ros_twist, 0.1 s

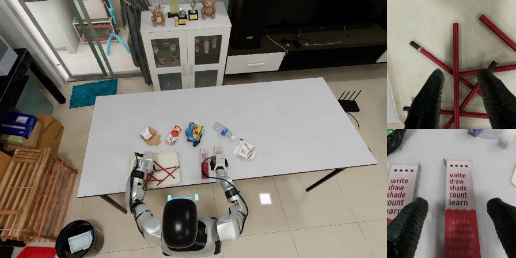R 406 -175 56, 84 -4 -54, -4 -100 2, 62. L 363 239 53, 28 18 -94, -1 -98 -19, 34. Camera -101 -13 1185, 54 -2 -84, -3 -100 0

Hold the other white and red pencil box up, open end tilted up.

right_twist: {linear: {x: 0.000, y: -0.017, z: -0.003}, angular: {x: 0.02, y: 0.01, z: -0.05}}
right_gripper: {position: 0.062}
left_twist: {linear: {x: 0.000, y: 0.000, z: 0.000}, angular: {x: 0.00, y: 0.00, z: 0.00}}
left_gripper: {position: 0.034}
